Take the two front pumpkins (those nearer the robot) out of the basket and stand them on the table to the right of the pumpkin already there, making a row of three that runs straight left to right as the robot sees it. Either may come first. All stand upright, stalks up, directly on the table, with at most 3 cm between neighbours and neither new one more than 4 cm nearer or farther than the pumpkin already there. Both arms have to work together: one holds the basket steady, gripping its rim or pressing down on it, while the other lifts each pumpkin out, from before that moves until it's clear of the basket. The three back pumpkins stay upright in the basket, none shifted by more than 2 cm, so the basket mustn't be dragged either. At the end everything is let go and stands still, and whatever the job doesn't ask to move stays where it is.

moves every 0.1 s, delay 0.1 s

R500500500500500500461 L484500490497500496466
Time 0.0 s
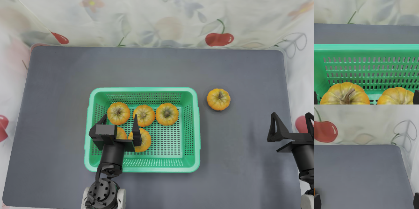C577 R590628276501533594600503498090e580622116 L470635276505539592600497496089e469620117

R500500501500500500461 L466504478493500493466
R500500501500500500475 L453504472491500493480
R500500501500500500495 L458507470490501492500
L461506471491501492500
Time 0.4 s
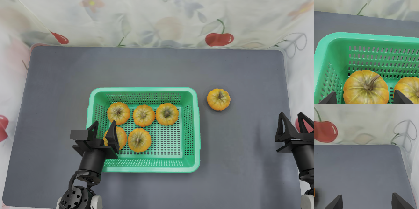C577 R590628276501533594600503498050e580622116 L456635268511547588599484496055e465618114

Re507500500 L460504472492500492500
Re507500500 L471513482493501494500
L483521493494501496500e480497499
L496526502495501497500e483500504
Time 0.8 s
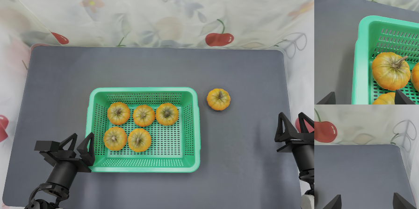C577 R590628276501533594600503498050e581621116 L444636262516552584597475497055e460616111

L498525506496501499500
L497515504
L497508501
L497505498
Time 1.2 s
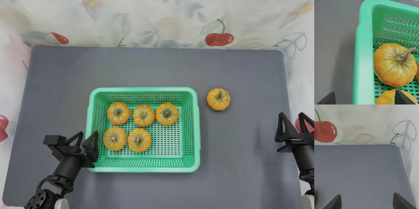C577 R590628276501533594600503498050e581621116 L444643264518554582596472497055e457617113

L497503498
L497503498
L497504498
L498503498
L498502498
hold
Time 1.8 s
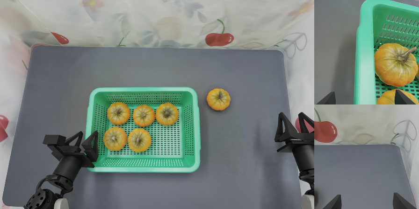C577 R590628276501533594600503498050e581622117 L444643264518554582596473497055e456617113

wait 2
R497500501500499500500e500500500
R491500504501497500500e501501503
R481499507501493501500e501503507
R471498511502490501500e501505512
R463496515502488500500e501507517
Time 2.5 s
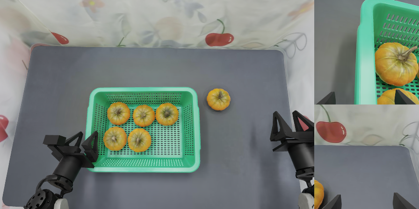C577 R583627278493532594600504506050e582623119 L444643264518554582596473497055e456617113

R455496516502485500500e502508521
R449494516503482501500e502509524
R444494515503480500500e503509527
R439494512503478499500e503509530
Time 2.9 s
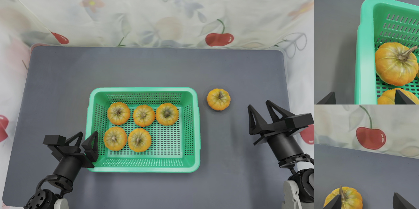C577 R562626284469530590595505531050e583625127 L444643264518554582596473497055e456617113

R436493509503477499500e503509532
R436493506503476499500e503508534
R435495501502474498500e503507536
R437496497502474496500e504506537
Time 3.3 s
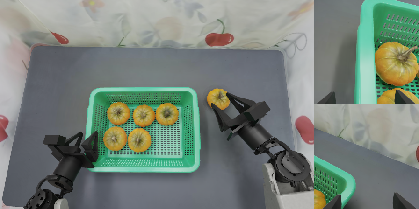C577 R533624285439528574578503563050e584628139 L444643264518554582596473497055e456617113

R440498492502474495500e504505537
R444500488502474495500e504504537
R450503485501474494500e505503537
R456505482501474493500e505501537
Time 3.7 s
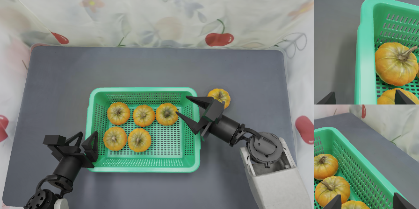C577 R508625279417532546548498588050e586630153 L444643264518554582596473497055e456617113

R462507481501475492500e505500536
R469509480500477491500e504499535
R475511480500478490500e504498533
R482511482500479490500e504497531
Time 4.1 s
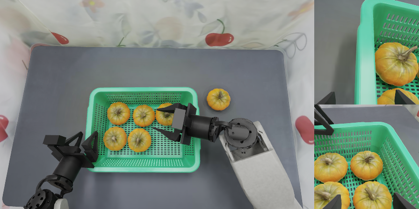C577 R493629269411542514514496599050e588630166 L444643264518554582596473497055e456617113

R488511484499481491500e504497529
R493510486499484491500e504496526
R496511488499486492500e504496522
R498510490499488493500e504497519
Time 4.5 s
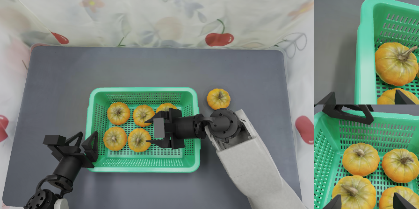C577 R488634261416553489487499599050e590629176 L444643264518554582596473497055e456617113

R500508493500491494500e503497515
R501505495500494495500e502498511
R502503498500496497500e501499507
R502502500e500499503
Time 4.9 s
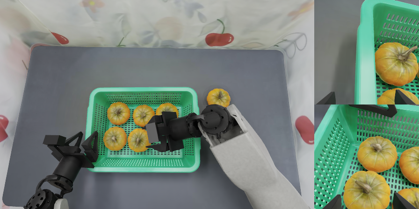C577 R488636258420557482479501598050e591628180 L444643264518554582596473497055e456617113

hold
hold
hold
hold
R493511499501500498500 L501500500500500500495
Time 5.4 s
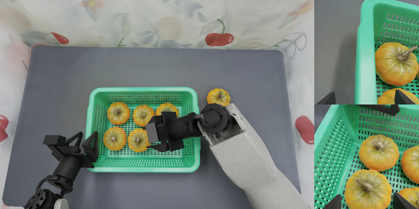C577 R488637259421558482478500598050e590628180 L444643264518554582596473497054e456617113

R486520498501500497500 L500501500500500500495
R481525496500500497500 L500501500500500500491
R480522496500500498500 L500500500500500500491
R483519497501500498500 L500500500500500500491
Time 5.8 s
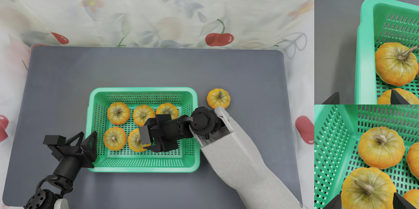C577 R483646258424562482478501598050e588628180 L444643264518555582596473497043e455616113

R486517498 L500500500500500500491e491497498
R489513499501500499500 L500500500500500500491e489497498
R491511499 L500500500500500500491
R493505499 L501500501500500499491
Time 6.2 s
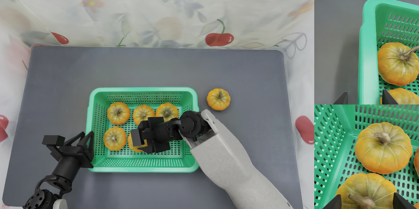C577 R479652257425564483478501598050e585628180 L443643264518555582596474497029e454616112

R496501500 L501500501500500499491
R498499500 L500501500500499500491
L499501500500499500491
L499500500500500500492
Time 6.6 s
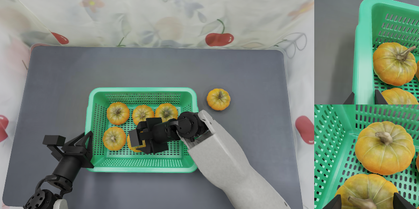C577 R479652257425564483478501598050e584628180 L444643264518554582596473497017e454616112

L499500500500500500495
L500501500500500500495
L500501500500500500505
hold
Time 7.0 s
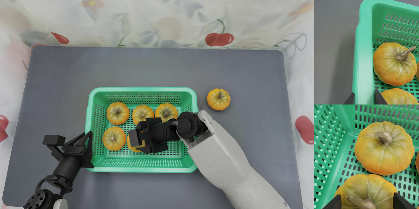C577 R478652257425564483478500598050e584628180 L444643264518554582596473497017e454616112

hold
R498500500500500499460
R496499500500500499460
R497499500500500500464
R500502501499500499484
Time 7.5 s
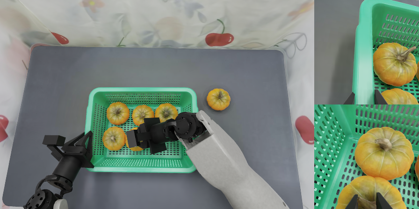C577 R476649258424563484478498598007e583628181 L444643264518554582596473497017e454616112

R503505499499500498495
R503504499499500499495
R503502499499500500495
R502502499
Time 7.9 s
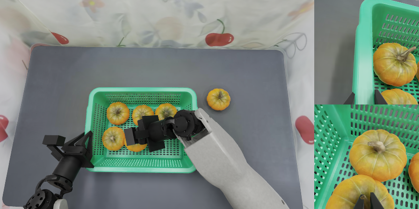C577 R476650258424563484478499598006e583628181 L444643264518554582596473497017e453616112

R502503499
R502502499
R504484502500504502495
R506467506500507506495
R518451511502514509495
R528444515503519510495
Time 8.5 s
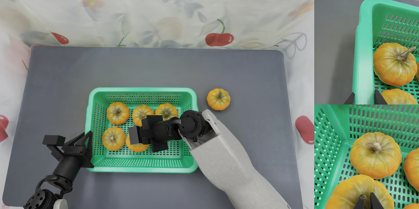C577 R480641261420559492488498599006e584629176 L444643264518554582596473497017e453616112

R540448515505523509495
R545458512505523508495
R551473513505524505495
R556483516505525503495
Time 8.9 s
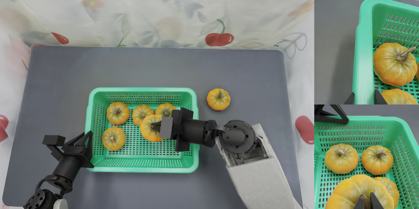C577 R499622268417550524522490597006e587630162 L444643264518554582596473497017e453616112

R559492517505524501495
R560498517505523499495
R561499518505522498495
R561498519505521498495
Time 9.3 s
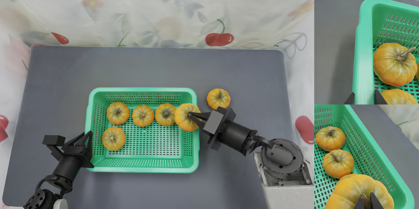C577 R526622276431548554553484583006e588629147 L444643264518554582596473497017e453616112

R560501520505520498495
R559504520504520497495
R557509520503519496495
R556512520503519495495
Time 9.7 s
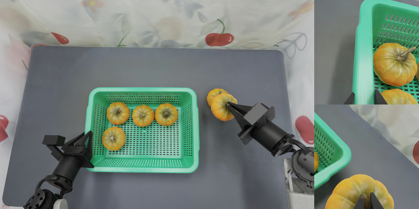C577 R551625283452548573573476564006e587628140 L444643264518554582596473497017e453616112

R551514518502517495495
R545515516501515496495
R535511513501511497495
R529508512501509498495
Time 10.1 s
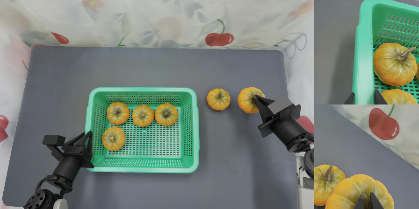C577 R571631289472550582583470546006e585628138 L444643264518554582596473497017e453616112

R515502507501505499495
R504498504
R499496502
R499495502
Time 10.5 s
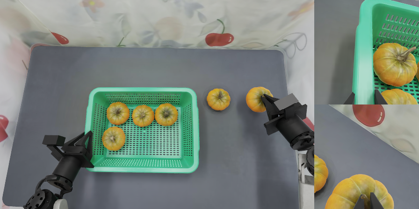C577 R575634290476551583585469543006e584628139 L444643264518554582596473497017e453616112

R499495502
R499495502
R499497502
hold
hold
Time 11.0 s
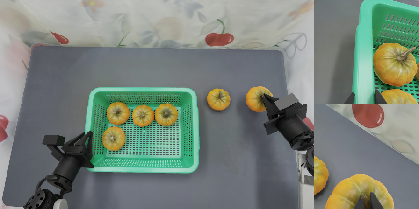C577 R575633290477551583585469543006e583629139 L444643264518554582596473497017e453616112

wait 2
R499513505497500502495
R498527510494501503495
R497533512492502504495
R496530512493501504495
R496526508494501503495
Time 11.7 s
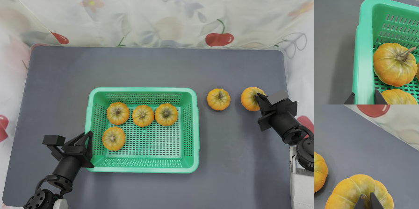C577 R575645294476557579587476543006e582629143 L444643264518554582596473497017e453616112

R498523505495501502495
R498518502496500502495
R499514501497500501495
R500507501
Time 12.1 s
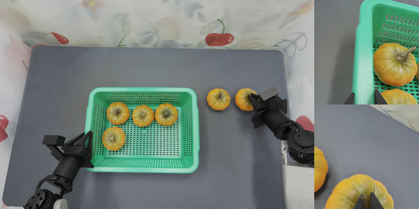C577 R574651295475559577588480544006e580630145 L444643264518554582596473497017e453616112

R500504500
R500504499
R500504499
R500504499
R500503499
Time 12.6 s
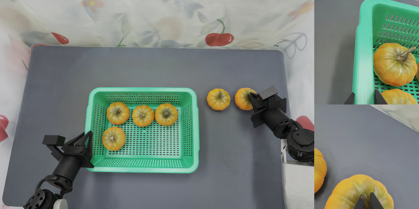C577 R574651296475559577588480544006e580630146 L444643264518554582596473497017e453616112

hold
hold
hold
R500500500500500500540
R500500500500500500540
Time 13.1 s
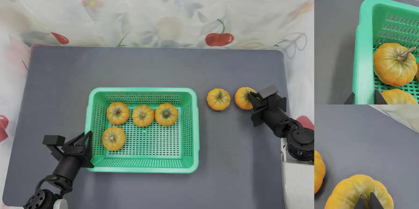C577 R574651296476560577588480544014e580630147 L444643264518554582596473497017e453616112

R500499500500500500536
R500498500500500500516
R500499500500500500505
hold
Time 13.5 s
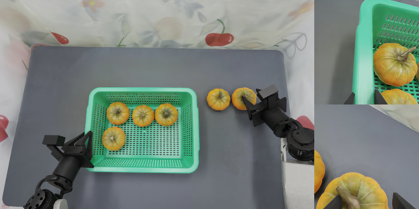C577 R574651296476560577588480543049e581630146 L444643264518554582596473497017e453616112

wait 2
R502486495502498502500
R503472491504495503500
R489466486504492503500
R476468484504490503500
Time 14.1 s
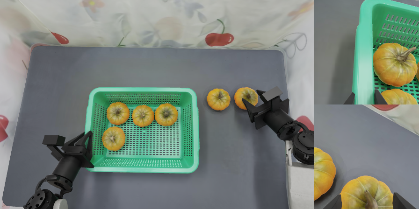C577 R573644293469557576586482548050e582630144 L444643264518554582596473497017e453616112

R457475483502487504500
R448483483500486504500
R447486484500485503500
R451485486501485502500
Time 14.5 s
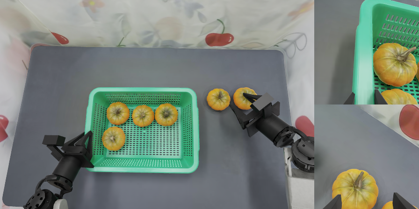C577 R551636286451554568575487565050e584629143 L444643264518554582596473497017e453616112

R451488486500484502500
R449489487500483502500
R449491488500482501500
R450495488499481501500
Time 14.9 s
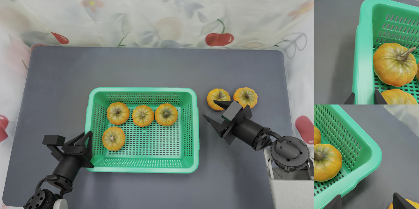C577 R529633279434553553558491581050e586630147 L444643264518554582596473497017e453616112

R450498489499480500500
R450498489499479500500
R449498489499477500500
R450498490499476500500
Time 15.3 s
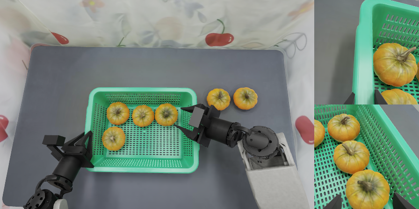C577 R507633272420554527530495595050e587630159 L444643264518554582596473497017e453616112

R451501491499475499500
R450502491499474499500
R451505492500474498500
R451505493500474498500
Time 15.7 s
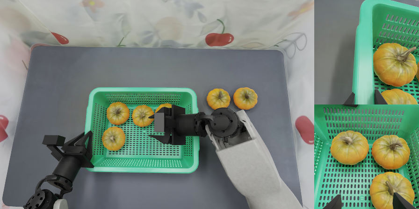C577 R486637266418556494492498600050e585629177 L444643264518554582596473497017e453616112

R455504493500476498500
R461504497500479499500
R470503498500483499500
R475503498501486499500
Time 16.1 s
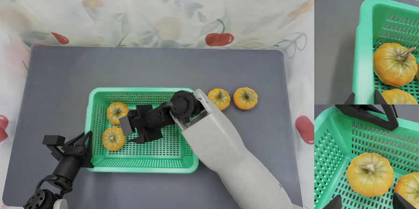C577 R470640262425558468462501592050e577625193 L444643264518554582596473497017e453616112

R486500500501492500500
R494498502e501496512
R500498503e506498507
R504502503
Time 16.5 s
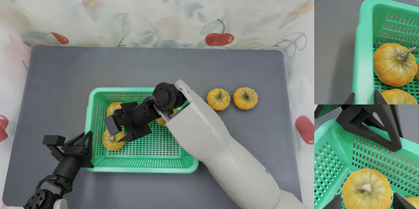C577 R465638261428558462454500589050e574623200 L444643264518554582596473497017e453616112

R503501504
R501500503
hold
hold
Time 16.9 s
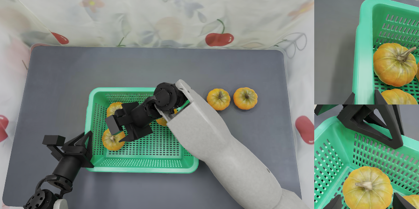C577 R466639262428558463454500589050e574622200 L444643264518554582596473497017e453616112

R492512497501500498500
R484523493502500497500
R480527490502500496500
R479521488501499497500e492499502
R483515491e495498504
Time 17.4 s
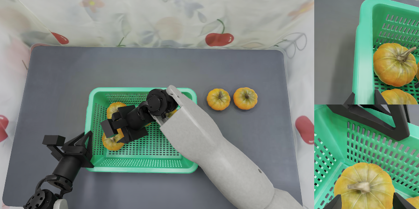C577 R460649259431563465455500589050e572622200 L444643264518554582596473497017e453616112

R489512495501500499500
R496504503
R498500501
hold
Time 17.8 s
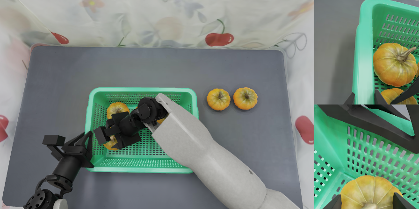C577 R457652257431563465455501589050e571622199 L444643264518554582596473497017e453616112

hold
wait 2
R500499501500500500460
R500500501500500500460
R500500501500500500465
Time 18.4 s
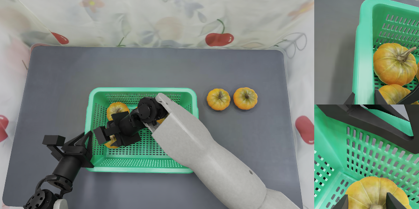C577 R457651258431563465455500589018e571622200 L444643264518554582596473497017e453616112

R501502501500500499484
R504506496498499498492
R503506495498499499495
R502505495
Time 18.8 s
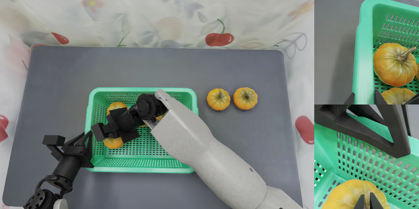C577 R456649260430563467456497590006e571622201 L444643264518554582596473497017e453616112

R502505495
R504489499498503501496
R505473503497507504496
R518460510499515508496
R529451517502521510496
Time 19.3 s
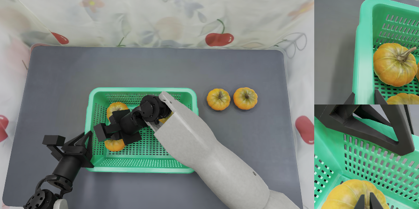C577 R460644260425560471464500593005e574624195 L444643264518554582596473497017e453616112

R543456517503525508496
R547468511503525506496
R531481504502516504496
R532480505503516504496
